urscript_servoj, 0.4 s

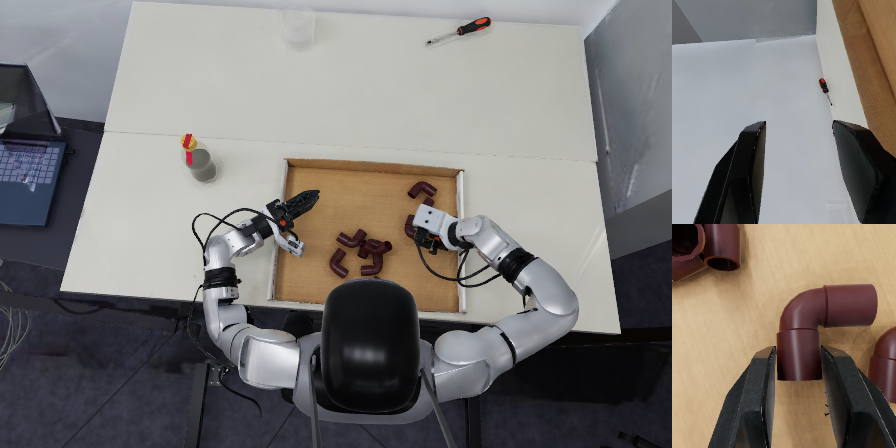R joints -56 -70 67 -5 49 29 36, 281 -130 35, 17 52 -84, 94 -33 -1, 22. L joints -22 35 8 18 78 -66 17, 326 101 120, 57 -82 0, 11 7 -99, 37. Camera -24 53 1003, 32 0 -95, 5 -100 2
servoj([-0.9830, -1.2278, 1.1726, -0.0914, 0.8506, 0.5024, 0.6316]) # right
rq_move(186) # right
servoj([-0.3897, 0.6131, 0.1424, 0.3104, 1.3541, -1.1562, 0.2906]) # left
rq_move(139) # left

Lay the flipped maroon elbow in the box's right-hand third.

servoj([-0.9392, -1.1913, 1.1988, -0.0157, 0.8029, 0.4230, 0.6363]) # right
rq_move(143) # right
servoj([-0.3707, 0.6315, 0.1692, 0.3020, 1.3579, -1.1289, 0.2782]) # left
rq_move(138) # left
